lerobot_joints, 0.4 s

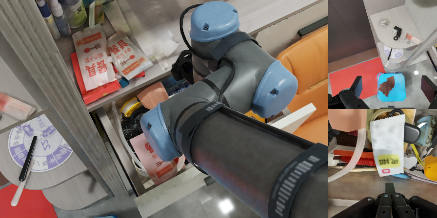R joints -66 -127 -100 -58 91 -2, 557 -188 152, -24 -9 -97, 44 -90 -3, 0. L joints -44 -53 -110 -84 70 40, 373 370 644, 50 3 -86, 3 -100 -2, 88. Camera 304 -33 891, 40 -6 -92, -15 -99 0
{"right_j1.pos": -65.6, "right_j2.pos": -127.4, "right_j3.pos": -99.6, "right_j4.pos": -57.8, "right_j5.pos": 91.5, "right_j6.pos": -2.3, "right_grip.pos": 0, "left_j1.pos": -44.3, "left_j2.pos": -52.7, "left_j3.pos": -110.2, "left_j4.pos": -83.7, "left_j5.pos": 70.3, "left_j6.pos": 39.7, "left_grip.pos": 100}

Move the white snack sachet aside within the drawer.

{"right_j1.pos": -64.8, "right_j2.pos": -125.9, "right_j3.pos": -111.3, "right_j4.pos": -32.2, "right_j5.pos": 89.8, "right_j6.pos": -3.3, "right_grip.pos": 46, "left_j1.pos": -44.3, "left_j2.pos": -52.7, "left_j3.pos": -110.2, "left_j4.pos": -83.7, "left_j5.pos": 70.3, "left_j6.pos": 39.7, "left_grip.pos": 100}
